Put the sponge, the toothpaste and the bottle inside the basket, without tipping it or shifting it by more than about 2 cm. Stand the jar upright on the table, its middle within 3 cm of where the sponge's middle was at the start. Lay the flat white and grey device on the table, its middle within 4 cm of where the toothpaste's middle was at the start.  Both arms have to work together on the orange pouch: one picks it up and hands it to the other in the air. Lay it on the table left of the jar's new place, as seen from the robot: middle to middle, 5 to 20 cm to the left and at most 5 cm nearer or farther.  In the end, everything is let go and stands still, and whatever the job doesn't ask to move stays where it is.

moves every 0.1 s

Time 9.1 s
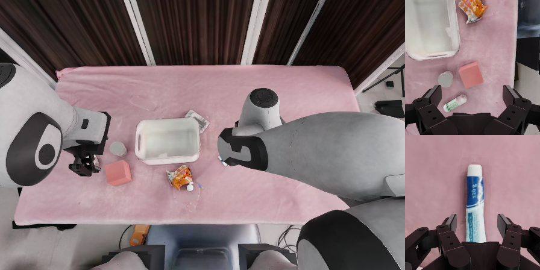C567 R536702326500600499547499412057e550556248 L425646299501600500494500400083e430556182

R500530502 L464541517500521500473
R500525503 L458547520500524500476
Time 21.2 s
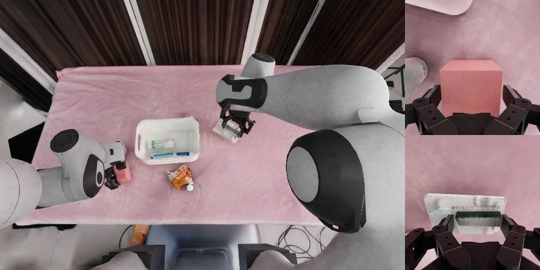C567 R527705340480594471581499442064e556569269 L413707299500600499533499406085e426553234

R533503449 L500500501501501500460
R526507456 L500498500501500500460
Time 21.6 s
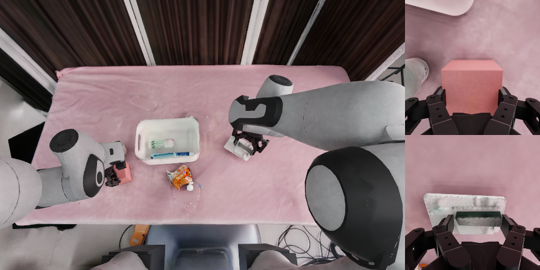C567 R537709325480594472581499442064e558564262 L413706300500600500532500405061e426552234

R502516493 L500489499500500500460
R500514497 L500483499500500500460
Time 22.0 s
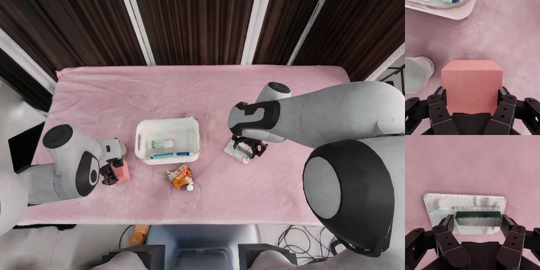C567 R537714323480594472581500442067e558565265 L413699300500600500532499405061e425551225

R500500500500500500514 L500489498
R500501499500500500508 L500496498
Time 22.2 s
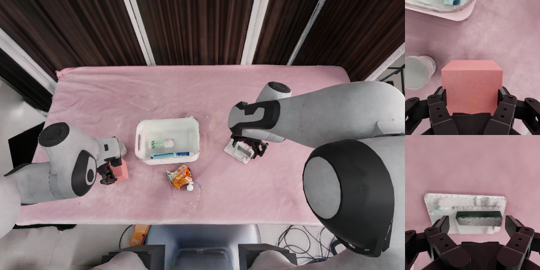C567 R536714324480594472581500442078e558565265 L413697300501600499532499405061e425550222

hold
hold
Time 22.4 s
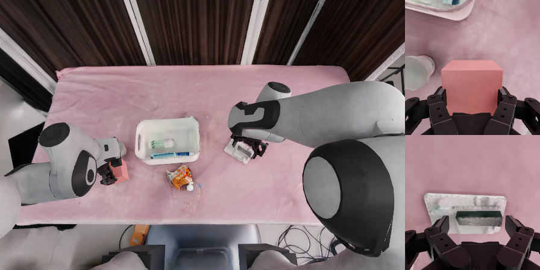C567 R536714323480594472581500442078e558565265 L413698300501600499532499405061e425550223

hold
hold
hold
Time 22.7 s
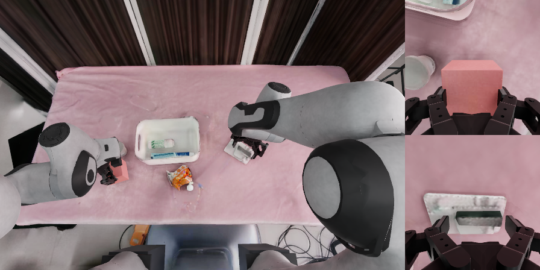C567 R536714323480594472581500442078e558565265 L413698300500600499532499405061e425550223

hold
hold
R501494500502500498500 L500490500
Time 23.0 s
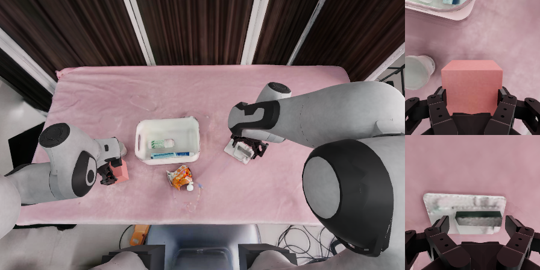C567 R537714324480594472581500442078e558565264 L413697300500600500532500405061e425550221

R501487500505500496500 L500479500
R501473499509500492500 L501456500
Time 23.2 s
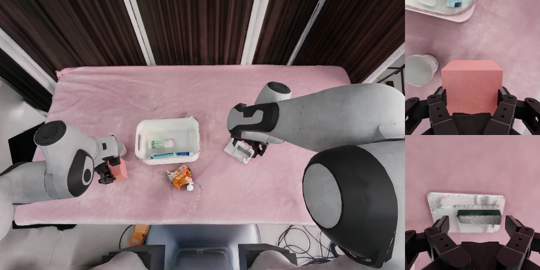C567 R537711324483596477581500442078e557563261 L413692300500600500532500405061e425550215

R501463498512500490500 L501442500
R501460498514500489500 L514440506500501500490
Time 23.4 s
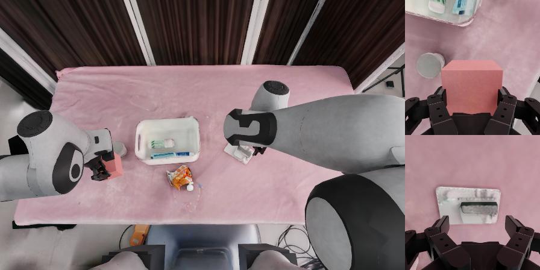C567 R536703324490599486582500442078e554558252 L414679300500600501532501405061e425551203

R502462498514500489500 L527448511501502500490
R503473498510500492500 L548476521502504500490
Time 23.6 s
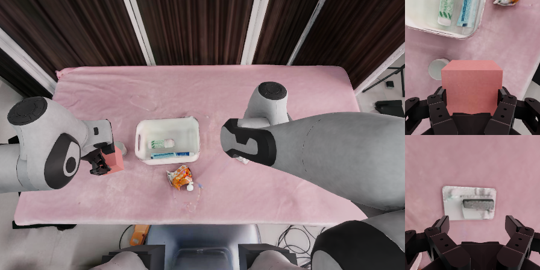C567 R536695324497600496582500442078e552554242 L420669304500600503530502405061e426552197

R503482499506500494500 L559494527502506500490
R503493500503500497500 L563509530502506501490
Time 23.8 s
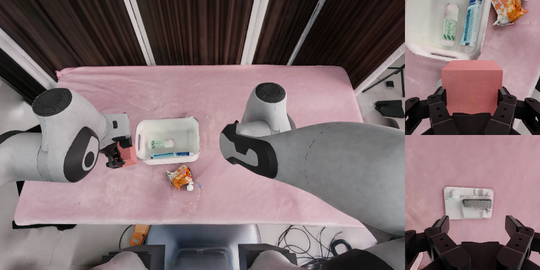C567 R537692324500600499582500442078e552553238 L433670309499600504525504403061e427551202

R502499500 L561510532503506501490
R501501499 L559507531504506500490
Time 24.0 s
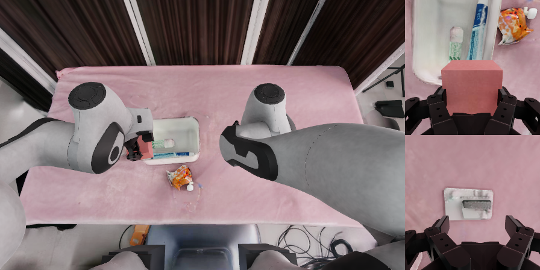C567 R537692324500600500582500443078e552553238 L445671316499600507520507402061e429550210

L560508529504505500490
L560512530503505500490
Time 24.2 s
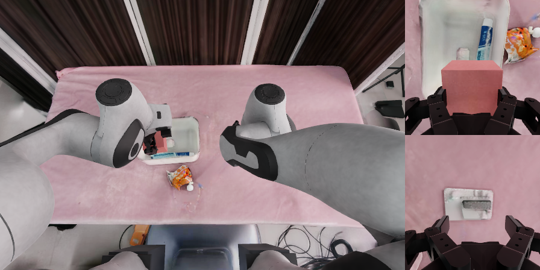C567 R537692324500600500582500442078e552553238 L458673322499599510516510402061e432550218

L560516531503506501490
L547532527502505501490
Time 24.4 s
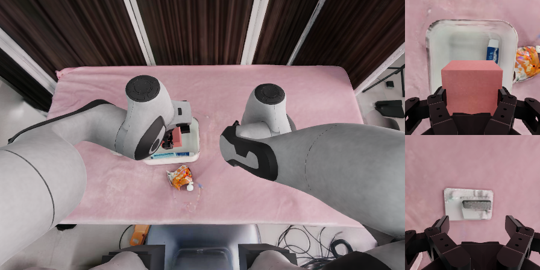C567 R537692324500600500582500442078e552553238 L470677328499599512512512401061e436552228

L537545522502503501490
L519551513
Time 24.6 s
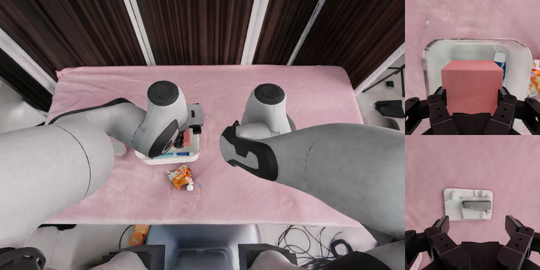C567 R537692324501600500582500442078e552553238 L476688331499599513510513401061e439555239

L508545509
L500531504
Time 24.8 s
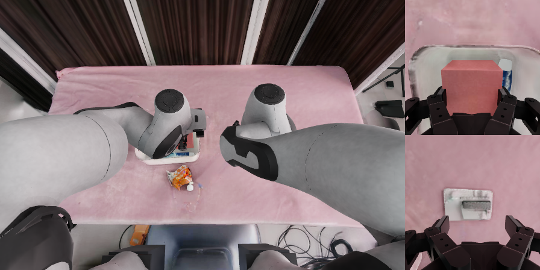C567 R537692324501600500582500442078e552553238 L477697333499599513510513401061e441558247

L501524504
L502517502
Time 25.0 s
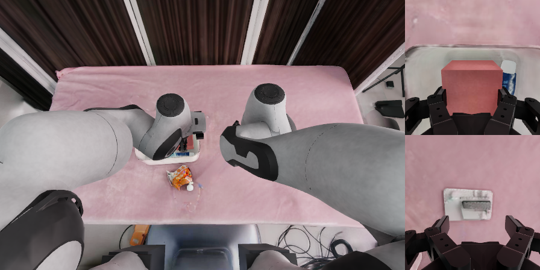C567 R537692324501600500582500442078e552553238 L477701333499599513510513401061e442560250

L502514502
L501507501500501500520
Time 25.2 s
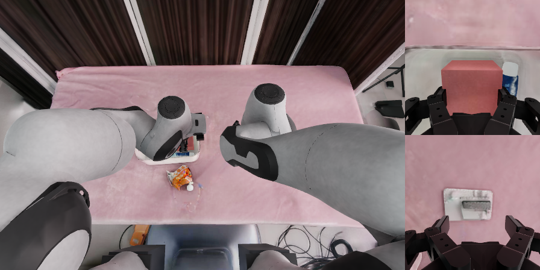C567 R537692324501600500582500442078e552553238 L477704333499599513510513401061e443561252

L501503502500501500520
L501501501500500500520
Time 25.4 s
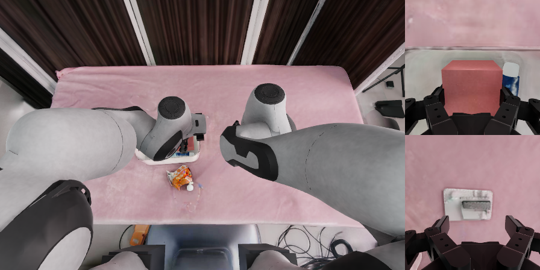C567 R537692324501600500582500442078e552553238 L477704333499599514509514401072e443561253

L501501501500500500514
hold
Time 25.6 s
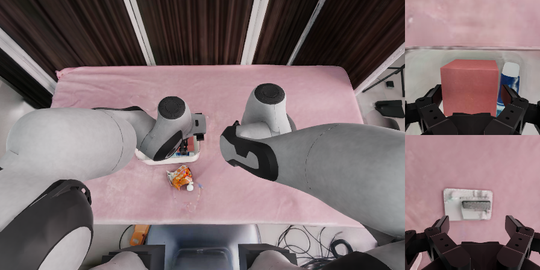C567 R537692324501600500582500442078e552553238 L477704333499599514510514401081e443561253

hold
hold
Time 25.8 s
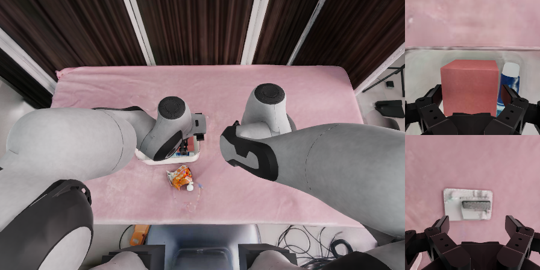C567 R537692324501600500582500442078e552553238 L477704333499599514509514401081e443561253

R490500493500497500500 L501490500
R482501487499493500500 L500480499
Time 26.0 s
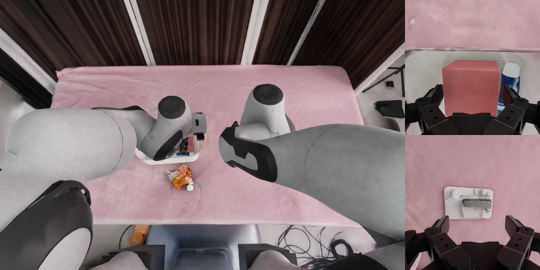C567 R535692323501600500584499445078e551552237 L477702334499599514509514401081e442560251

R463503474500486501464 L488463496
R452504468500482501464 L477455492498500500500
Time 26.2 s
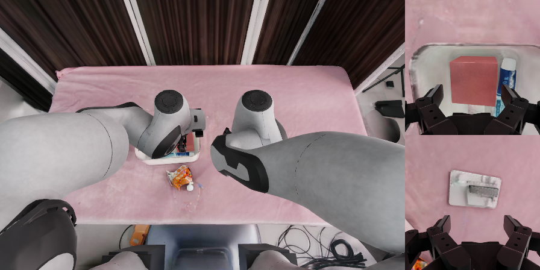C567 R527693317501600500590499455070e549552235 L474694333499599514509514401081e440557245

R444505462500480501468 L454465490497500500500
R444505461500479501477 L442479490496500499500
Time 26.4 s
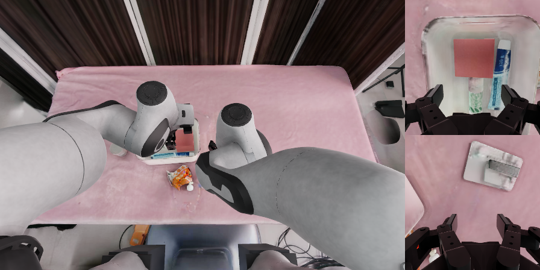C567 R515694309501600499595499470051e547551231 L464687332498599512510512401081e436554237

R444505463500479501486 L435493491495500499500
R445505462501478501500 L436495491496501499500
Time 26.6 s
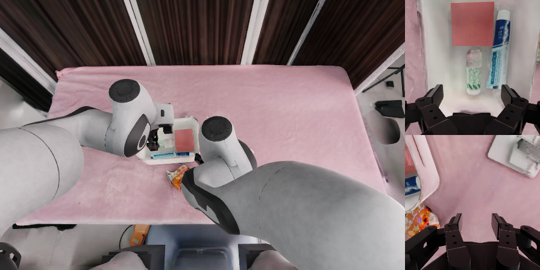C567 R504695300501600500599499487042e545551229 L450686330499600508510509401081e433552234

R445504464500479501500 L439493492496501500500
R448505465500481501500 L437493491496500499500
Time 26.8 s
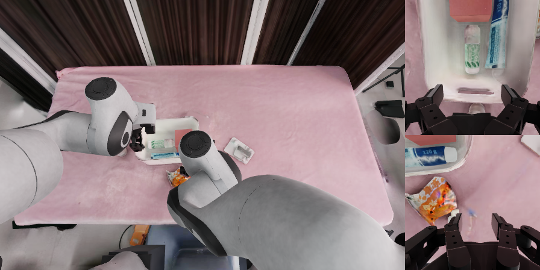C567 R493696292501600500600499502042e543551228 L437684328499600506510506401081e431552231

R462504475500486501500 L436495491496500499500
R473504484500490501500 L437497492496500499500
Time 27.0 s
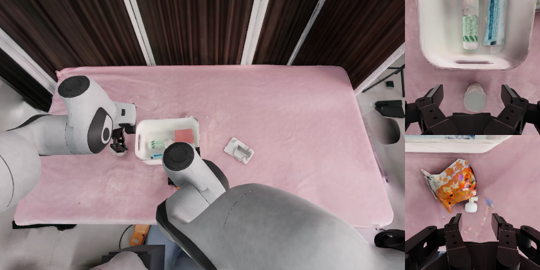C567 R485696287500600500599500512042e541552228 L423683326499600503510503401081e429551230

R491502496500496500500 L449511493496500499500
R496502500 L460523496497501499500
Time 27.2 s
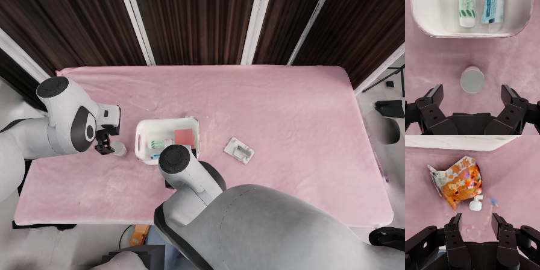C567 R484697286500600500599500514042e541552228 L412686324500600501510501401081e427552232

L482530499
L496526501
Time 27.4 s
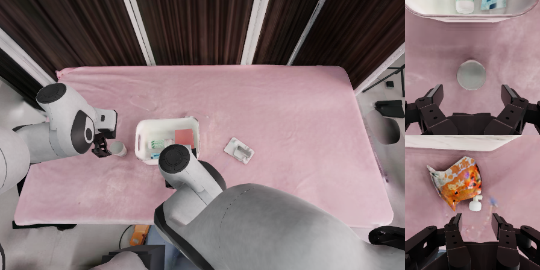C567 R484697286501600500599499514042e541552228 L408692324500600500510500400081e426553237

L504511501
L503503500
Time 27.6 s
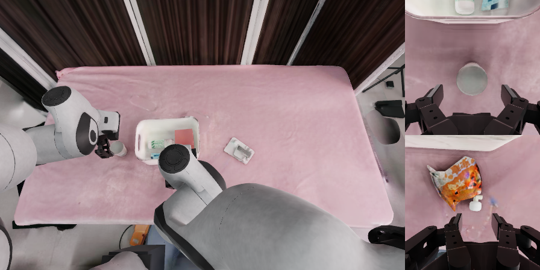C567 R484697286501600500599499514042e541552229 L409694324500600500509500400081e426554239

hold
hold
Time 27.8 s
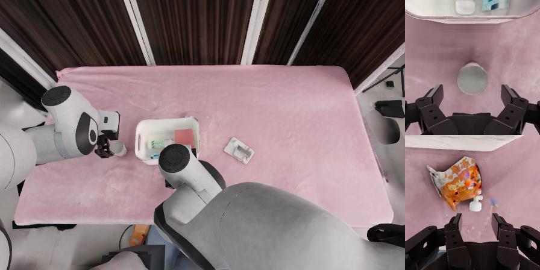C567 R484697286500600500599500514042e541552229 L409694324500600500509500400081e426554239

hold
hold
L500509500
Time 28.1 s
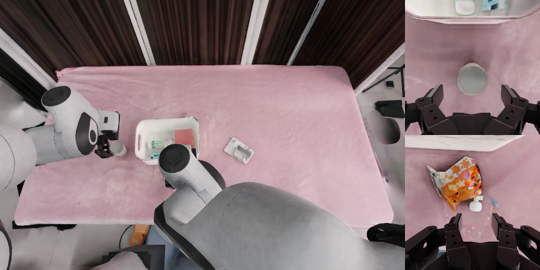C567 R484697287500600500599500514042e541552229 L409695324500600500509500400081e426554240

L500518500
L500526501
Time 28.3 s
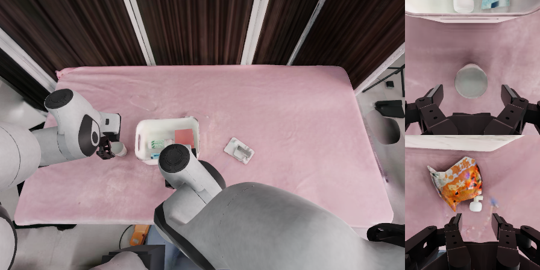C567 R484697287500600500599500514042e541552229 L409699324500600500509500400081e426555243

L500525501
L500518502
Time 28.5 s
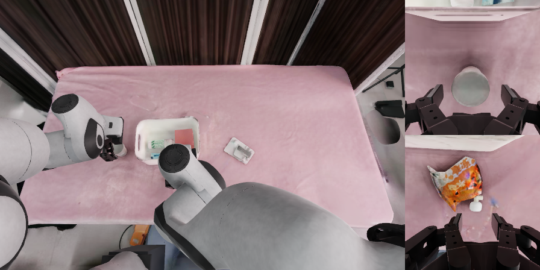C567 R484697287500600500599500514042e541552229 L409704324500600500509500400081e425557247

L499513502
L500507502500500500460
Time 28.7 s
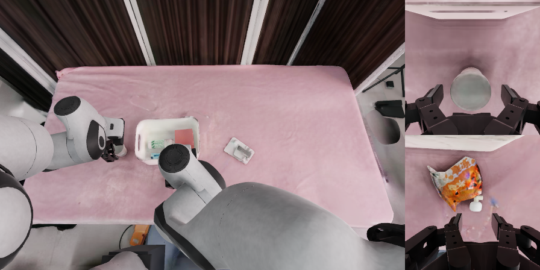C567 R484697287500600500599500514042e541552229 L409706324500600500509500400079e425558249

L500503501500500500460
L500500501500500500460
